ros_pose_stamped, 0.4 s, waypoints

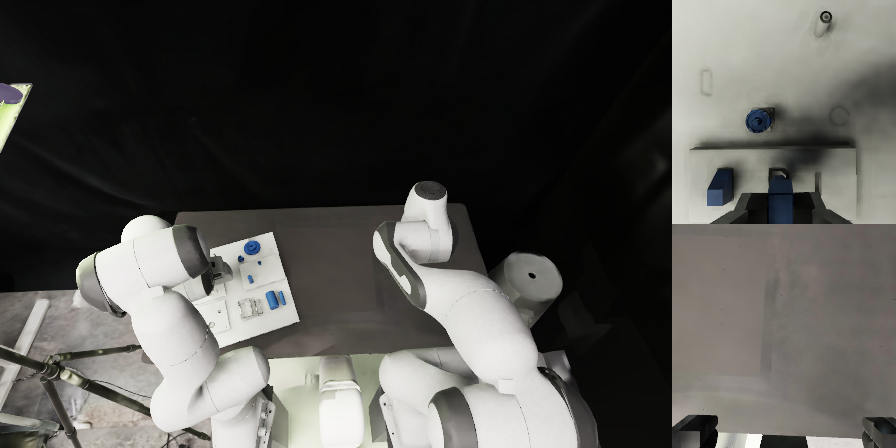R 331 -251 311, 1 -1 -100, 2 -100 1, 78. L 376 398 48, -1 0 -100, 28 -96 0, 12. Camera -178 -7 1208, 57 -4 -82, -6 -100 1
right_pose: {position: {x: 0.3306, y: -0.2506, z: 0.3109}, orientation: {x: 1.000, y: 0.009, z: 0.005, w: 0.003}}
right_gripper: {position: 0.0780}
left_pose: {position: {x: 0.3765, y: 0.3979, z: 0.0481}, orientation: {x: -0.990, y: -0.140, z: 0.003, w: 0.002}}
left_gripper: {position: 0.0117}

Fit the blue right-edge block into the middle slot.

left_pose: {position: {x: 0.3754, y: 0.3989, z: 0.0452}, orientation: {x: -0.990, y: -0.139, z: 0.000, w: 0.002}}
left_gripper: {position: 0.0066}
